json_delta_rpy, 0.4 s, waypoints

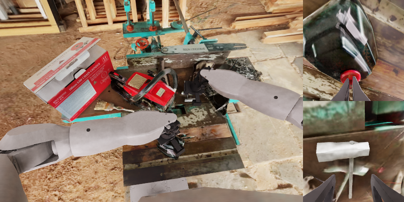R 595 -222 37, 19 12 -97, 10 98 15, 49. L 346 -33 63, -1 1 -100, -43 90 1, 5. Base. Head -8 61. Camera 168 54 788, 47 -6 -88, -13 -99 0

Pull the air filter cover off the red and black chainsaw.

{"right": {"position": {"x": 1.2, "y": -0.5, "z": 1.1}, "rotation": {"roll": 0.0, "pitch": -0.2, "yaw": -0.1}}, "left": {"position": {"x": 3.4, "y": -2.6, "z": 2.5}, "rotation": {"roll": -0.4, "pitch": -0.5, "yaw": -0.1}, "grip": 0.00}, "head": {"pan": 0.0, "tilt": 0.1}}
